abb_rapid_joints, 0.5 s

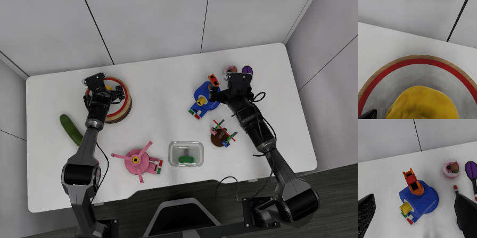R joints 20 89 -79 -13 40 32, 425 -202 293, 71 9 -70, -6 -98 -19, 89. L joints -13 120 -96 17 42 -32, 518 239 117, 48 9 -87, 18 -98 0, 99. Camera 65 2 1257, 27 -3 -96, -13 -99 0
T_ROB_R: MoveAbsJ [20.1,88.6,-78.7,-12.9,40.0,32.0], vmax, fine, tool0;
T_ROB_R: g_MoveTo 89.0;
T_ROB_L: MoveAbsJ [-12.8,119.7,-95.9,16.6,41.9,-32.3], vmax, fine, tool0;
T_ROB_L: g_MoveTo 98.7;

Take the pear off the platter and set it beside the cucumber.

T_ROB_R: g_MoveTo 89.8;
T_ROB_L: MoveAbsJ [-12.6,119.9,-96.1,16.6,41.4,-32.2], vmax, fine, tool0;
T_ROB_L: g_MoveTo 90.3;
